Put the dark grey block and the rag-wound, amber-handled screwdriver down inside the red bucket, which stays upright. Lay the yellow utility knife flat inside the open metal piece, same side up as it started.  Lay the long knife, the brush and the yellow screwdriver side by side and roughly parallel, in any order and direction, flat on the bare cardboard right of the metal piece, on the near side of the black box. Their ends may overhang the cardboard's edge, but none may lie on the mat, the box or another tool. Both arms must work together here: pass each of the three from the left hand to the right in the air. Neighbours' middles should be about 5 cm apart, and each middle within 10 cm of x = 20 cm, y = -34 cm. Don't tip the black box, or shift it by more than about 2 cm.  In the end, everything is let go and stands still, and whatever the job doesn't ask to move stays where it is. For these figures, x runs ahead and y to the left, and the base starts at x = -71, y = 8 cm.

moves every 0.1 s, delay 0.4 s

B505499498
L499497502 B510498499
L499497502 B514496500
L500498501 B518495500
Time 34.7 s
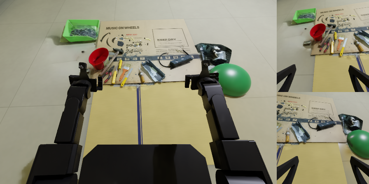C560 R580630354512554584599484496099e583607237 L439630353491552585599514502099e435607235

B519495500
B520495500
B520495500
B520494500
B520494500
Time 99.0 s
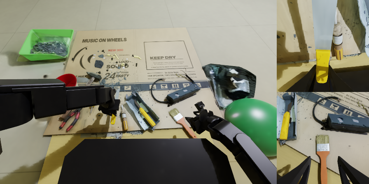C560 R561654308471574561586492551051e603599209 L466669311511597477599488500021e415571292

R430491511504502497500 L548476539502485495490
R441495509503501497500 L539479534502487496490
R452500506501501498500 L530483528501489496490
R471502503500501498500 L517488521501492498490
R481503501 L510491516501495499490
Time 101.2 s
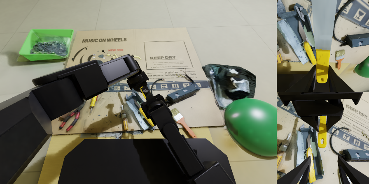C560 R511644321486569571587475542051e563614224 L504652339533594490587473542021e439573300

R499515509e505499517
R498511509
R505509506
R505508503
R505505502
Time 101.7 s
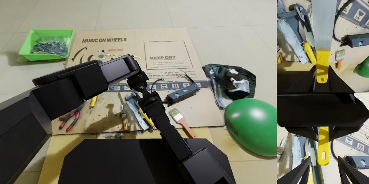C560 R507651330486569571587474541051e560614233 L504652339533594490587474542021e439573300

R504502502
R504501502
R504500502e506500504
R504501502
R504501501
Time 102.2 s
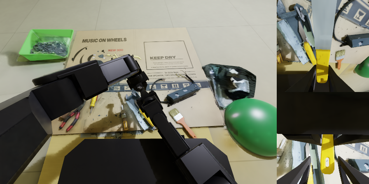C560 R506654332486569571587474543051e560614236 L504652339533594490587474542021e439573300

R504502499
R502502499
R502502499
hold
hold
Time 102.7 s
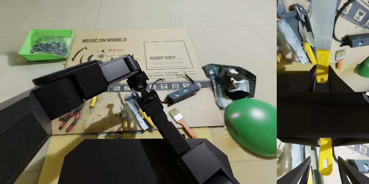C560 R506653332486569571587474542051e561614237 L504652339533594490587474542021e439573300

hold
R499501499500500500460
R499501499500500500460
R499501499500500500473
R500500500500500500491
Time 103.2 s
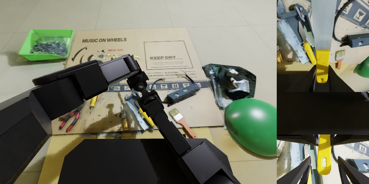C560 R507654332486569571587474542051e561614237 L504652339533594490587474542021e439573300

R500501500500500500492
R500501500500500500492
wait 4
L500501500500500501518
L500501500500500501518
L501501500501500500514
hold
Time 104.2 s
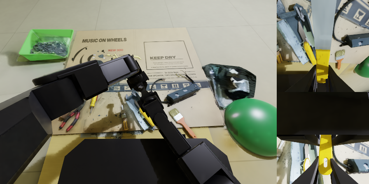C560 R507654332486569571587474542019e561614237 L504652339533594490587473541021e439573300

hold
hold
hold
L499495500
L497491501
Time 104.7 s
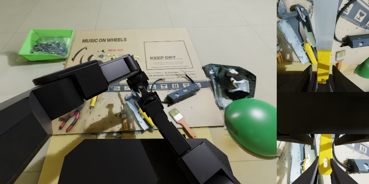C560 R507654332486569571587474542019e561614237 L504652339533594490587474542037e439573300

R509501499 L493479501
R519501497499500501490 L486469504
R542501494499499502490 L467481506509503502519
R560501492499498504490e553493485 L454500503516505505519
R574504488498499503490e561488480 L446515492516506507511
R575503488498498502490 L447526482513507508500
R571500489499498504490 L450526480513508507500
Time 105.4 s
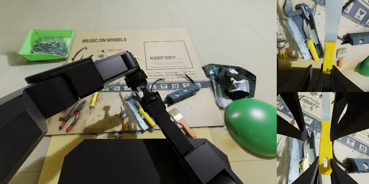C560 R510654332484570570587476543019e566613236 L500646339531595492588475541041e433571299

R571501488499498503490 L451522484514507507500
R573505485498499502490 L448522485513506507500
R572507482497498503490 L448524484513506508500
R571513477496498502490 L447525483513506508500
R573518473496499501490 L447525483513506508500
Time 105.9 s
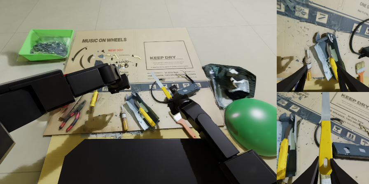C560 R540655328475570567587485548019e590608230 L476651340520597517594476525055e415572291

R567524465496500502490 L445525484513505508500
R563528459495500502490 L444526484513505508500
R554533451495500502490 L443527486511504509500
R549535449495500500490 L442527486509502509500
R537536455495500500490 L452521490508501508500
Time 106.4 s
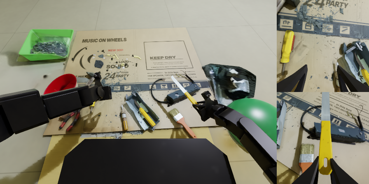C560 R575657320465568564584493553019e614593222 L449661337510588547599485507055e399573277

R530534464496500499490 L460518490506500507500
R517527479497500499490 L471513492504501505500
R508522488497499499490 L476511492501500504500
R501512496 L482507494
R499504503 L488505495
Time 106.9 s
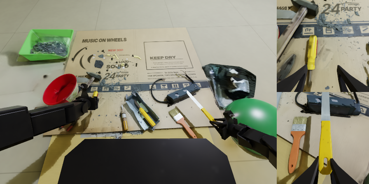C560 R596669303461568562584499554019e622585216 L430669334506577564600495497055e392574268

R497499506 L492505495
R496499506 L492504495
R496500505 L492504496
R496500505 L495502498
R497500503 L498501499
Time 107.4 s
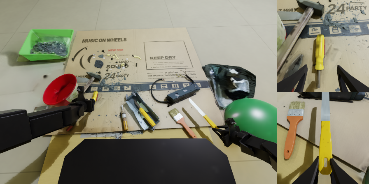C560 R601678295462571559584500554019e622585217 L424671333504574567600499496055e392575267

R497501500
R497502500
R497502500
R498501500
hold
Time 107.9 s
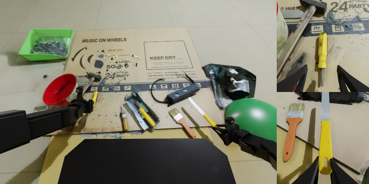C560 R601677297462571560584499555019e622585218 L422672332503574567600500496055e391574266

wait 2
R500507500 L501508503
R500514500 L500516505501501500500
R500523499 L496528509
R500528498 L501536510
R502525497 L501531510
R503520497497502499490 L496523509
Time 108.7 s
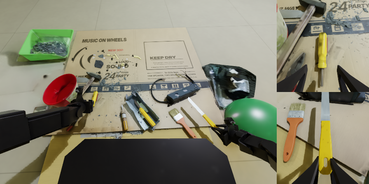C560 R600678297461570560583499555019e621586219 L422673332503574567600499495055e392575266

R504515497 L494516507
R501512498 L494513506
R500508499 L500509505
R501506499 L504507504
R501504500 L504504504
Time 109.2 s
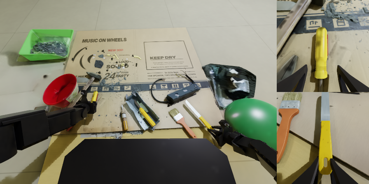C560 R600688297462571560584499555019e617590225 L422685336504574567600499495055e402582270

R501502500 L502502503
L504501503
L504501503
L504501503
L504501503
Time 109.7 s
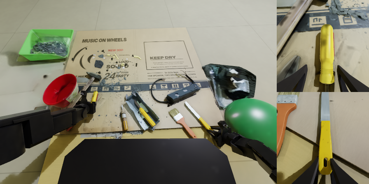C560 R600691296462571559584500554019e616592227 L420688337502574567600501496055e405584271

L504500503
L503500502
hold
hold
hold
hold
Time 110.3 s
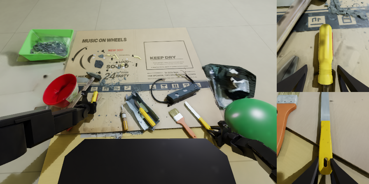C560 R600691296462571559584500554019e616592227 L421689337503574567600501496055e406585272

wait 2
R500501499500500500517 L500500500500501500460
R500501499500500500517 L500500500500501500460
R500501500500500500513 L498500500500500500472
L498501500500500500490
L498500500500500500490
L498500501500500500490
hold
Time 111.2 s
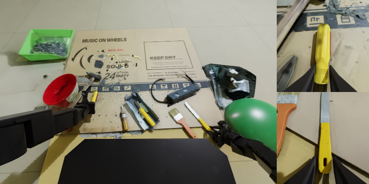C560 R600691296462571559584500554033e616592227 L422689337503574567600500495025e406585272

R499498500 L499498500
R500494499 L498495500
R500476503 L504482500
R502462499 L504470499
R498447512503495499526 L529466498503512500490
R492440529505491498526 L555467501505523501490
R479438546508488499514 L574472499505528500490
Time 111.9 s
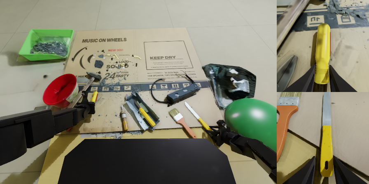C560 R598690297461571559584500555034e616591226 L421688336502575567600501496025e405584272

R473440552508486499500 L581476496505530501490
R465446553509483498500 L575480493505529502490
R458450550510479497500 L574480494505528502490
R447464537509474495500 L575479494504529502490
R442472531510472495500 L574477494505529502490
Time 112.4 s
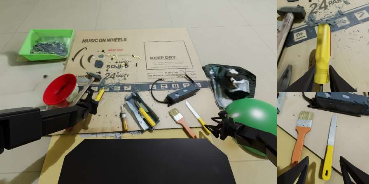C560 R591669304456572554577499564059e622585222 L435676334516572568594510467025e398577273

R436479526510471495500 L572476495506528503490
R428485522510470496500 L571478492505528503490
R427488518509470497500 L570479491504528502490
R432490517508471497500 L566479492504527503490
R445492515507476497500 L554481495504522502490
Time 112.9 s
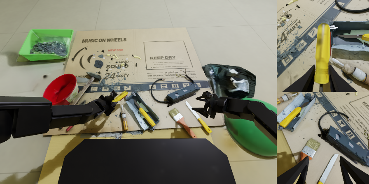C560 R567652321441570541543483589059e621584240 L466668332541570559565524428025e405574283

R456494514506481497500 L545483496504518501490
R474498508503488497500 L530489496502512501490
R485499507502493498500 L522492496501508500490
R496500505502497498500 L512494498501504500490e502501501
R501500505 L507495500e499502499
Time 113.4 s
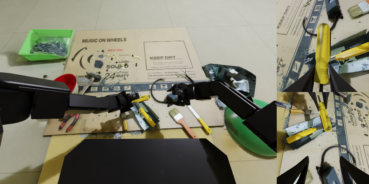C560 R533648328430569518494468595059e610586263 L494661329557570543527533410025e417569295

R502498504 L506494501
R502498505 L505495500
R502498504 L504497499
R502498505 L504497499
R502499504 L504497499
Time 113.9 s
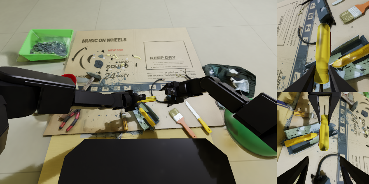C560 R527648328429570513484466593059e606586270 L500659328560571538517535408025e421567297

R502500503 L504498498
L503499498
L501500499
hold
hold
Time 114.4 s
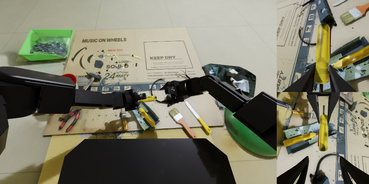C560 R527647329429570514484466592059e605585270 L500658328560570538517535408025e421567297

R496505500
R492510501
R482519500
R474523500499499502500
R477521500
R485516502
R491511503
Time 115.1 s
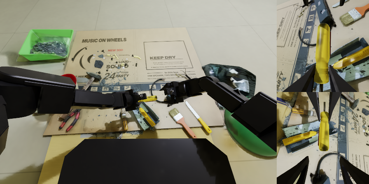C560 R526650330431571514483466592059e604586271 L501658328560570538517535408025e421567297

R491508502
R492506501
R493504501
R496501501
R497500500
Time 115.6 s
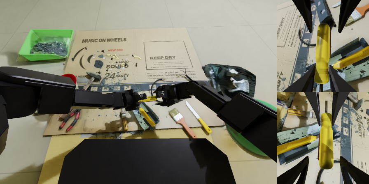C560 R518658330430570513483466593059e596589274 L501658328560570538517535408025e421567297

R497499500
R497500500
R497500500
R497500500
R498500500
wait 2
R499500500500500500460
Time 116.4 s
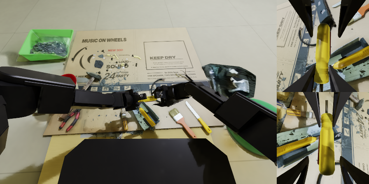C560 R517660330430570512483467593059e594590275 L501658328560570538517535408025e421567297

R499500500500500500460
R499500500500500500473
R499500500500500500492
R499500499500500500492
R499500499500500500492
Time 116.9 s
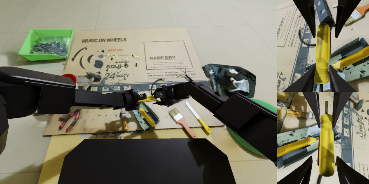C560 R517660330429570513483466593036e594590275 L501658328561570537517534408025e421567297

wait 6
R500502499
R500502499
hold
L500501500500500500520
L500501500500500500520
L500501499500500500515
hold
hold
hold
